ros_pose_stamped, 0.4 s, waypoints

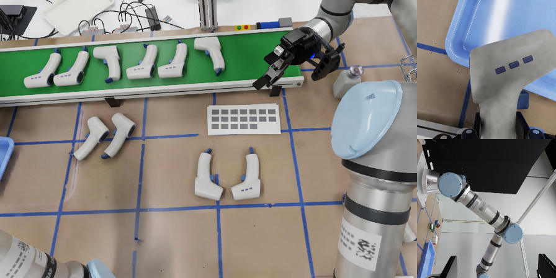R 546 -114 318, -65 75 14, 2 -16 99, 88. L 603 769 138, 0 0 -100, -25 97 0, 40. Camera 178 -13 815, 40 4 -91, -3 -100 -5
right_pose: {position: {x: 0.5456, y: -0.1142, z: 0.3178}, orientation: {x: 0.256, y: -0.605, z: -0.718, w: 0.230}}
right_gripper: {position: 0.0876}
left_pose: {position: {x: 0.6032, y: 0.7694, z: 0.1385}, orientation: {x: -0.125, y: 0.992, z: -0.002, w: 0.000}}
left_gripper: {position: 0.0399}

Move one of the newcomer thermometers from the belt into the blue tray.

left_pose: {position: {x: 0.4802, y: 0.8273, z: 0.0899}, orientation: {x: -0.159, y: 0.987, z: 0.001, w: 0.000}}
left_gripper: {position: 0.0004}
